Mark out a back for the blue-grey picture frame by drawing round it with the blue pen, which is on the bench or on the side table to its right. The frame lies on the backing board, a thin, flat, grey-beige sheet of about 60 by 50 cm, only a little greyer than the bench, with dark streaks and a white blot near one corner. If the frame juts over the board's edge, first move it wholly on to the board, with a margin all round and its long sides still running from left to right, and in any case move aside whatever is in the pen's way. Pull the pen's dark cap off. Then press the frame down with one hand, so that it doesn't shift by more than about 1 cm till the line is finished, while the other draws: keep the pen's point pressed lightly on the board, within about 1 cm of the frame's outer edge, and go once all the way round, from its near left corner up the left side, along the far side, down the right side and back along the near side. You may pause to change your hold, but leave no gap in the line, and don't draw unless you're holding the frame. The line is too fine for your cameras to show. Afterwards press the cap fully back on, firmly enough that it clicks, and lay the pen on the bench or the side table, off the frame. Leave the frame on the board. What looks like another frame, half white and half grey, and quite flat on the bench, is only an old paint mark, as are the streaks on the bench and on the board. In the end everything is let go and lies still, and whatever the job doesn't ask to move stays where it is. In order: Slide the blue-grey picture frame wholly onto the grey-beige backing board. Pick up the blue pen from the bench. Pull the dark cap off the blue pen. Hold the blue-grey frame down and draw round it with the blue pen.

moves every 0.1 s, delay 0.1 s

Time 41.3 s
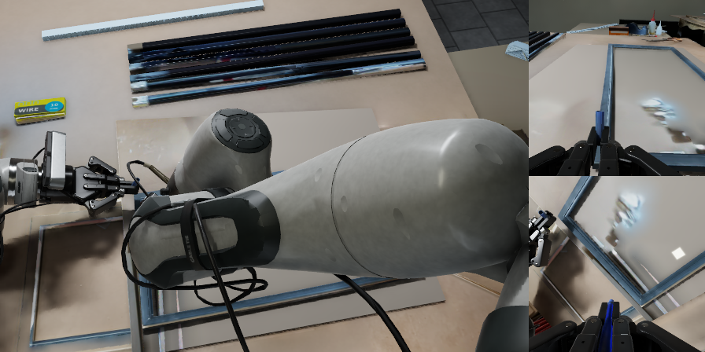C556 R457699350463593507575534443009e549571280 L436729399592537516517499402009e377642285

R492505491497511494491 L497510498
R489508486496514492491 L497509498
R493505491497512495491 L497505499
R488507486497515492491 L497505499
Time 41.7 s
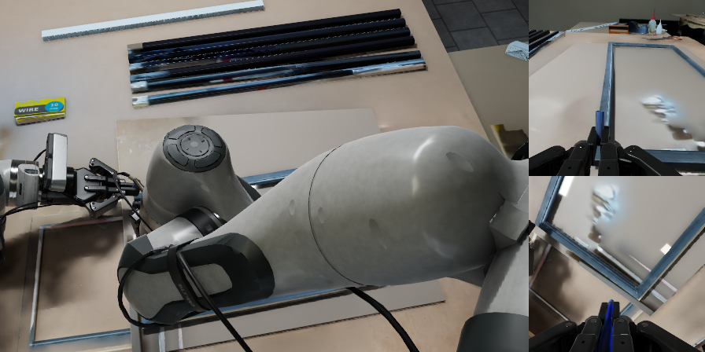C556 R453702344475597508565522427009e545573281 L436730399591537516517499402009e377643285

R486510481495521490491 L497505498
R481513475494524487491 L497505498
R480515476493525487491 L498503499
R483517479493524487491
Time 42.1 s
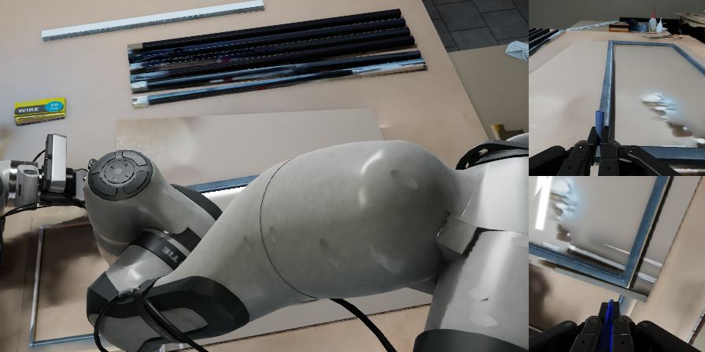C556 R446708334492600503539506408009e536577281 L435731399591538516517499402009e377643285

R485529482495519490491
R486539485496515492491
R493541494498509496491
R494532500499503499491
